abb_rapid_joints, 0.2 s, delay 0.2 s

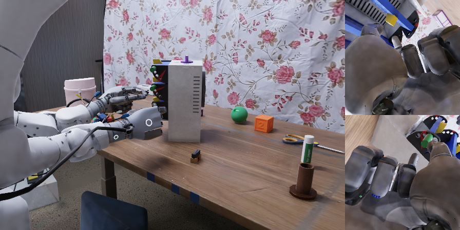R joints -88 -4 -34 -107 -34 0 -48, 412 -6 124, 76 60 -26, -60 79 8, 26, tips -57 -150 229, -54 -182 228, -25 -142 131, -7 -151 124, 12 -154 121. L joints 77 14 13 -96 16 -25 26, 492 114 148, 60 -80 -11, 80 60 0, 25, tips -53 148 226, -53 180 226, -20 145 129, -1 149 123, 18 154 119. Camera -250 -674 394, 72 63 -28, 66 -75 0
T_ROB_R: MoveAbsJ [-87.6,-4.3,-33.8,-106.8,-33.8,-0.3,-47.8], vmax, fine, tool0;
T_ROB_R: g_MoveTo 25.5;
T_ROB_R: Set_thumb [-56.7,-150.5,229.1];
T_ROB_R: Set_index [-54.2,-182.2,228.2];
T_ROB_R: Set_middle [-25.5,-142.3,130.8];
T_ROB_R: Set_ring [-7.0,-150.6,123.7];
T_ROB_R: Set_little [12.3,-154.4,120.8];
T_ROB_L: MoveAbsJ [77.0,14.4,13.1,-96.2,15.9,-25.4,26.5], vmax, fine, tool0;
T_ROB_L: g_MoveTo 24.7;
T_ROB_L: Set_thumb [-52.8,147.6,226.1];
T_ROB_L: Set_index [-52.7,180.5,226.1];
T_ROB_L: Set_middle [-20.3,145.4,129.0];
T_ROB_L: Set_ring [-1.0,148.7,123.5];
T_ROB_L: Set_little [18.0,153.6,118.7];

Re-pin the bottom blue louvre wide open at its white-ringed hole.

T_ROB_R: MoveAbsJ [-87.9,-4.3,-33.5,-106.7,-33.5,-0.1,-47.8], vmax, fine, tool0;
T_ROB_R: g_MoveTo 28.2;
T_ROB_R: Set_thumb [-56.2,-151.3,228.8];
T_ROB_R: Set_index [-53.9,-181.5,228.0];
T_ROB_R: Set_middle [-25.5,-142.4,130.7];
T_ROB_L: MoveAbsJ [75.7,14.3,13.3,-92.9,15.8,-27.2,26.9], vmax, fine, tool0;
T_ROB_L: g_MoveTo 26.4;
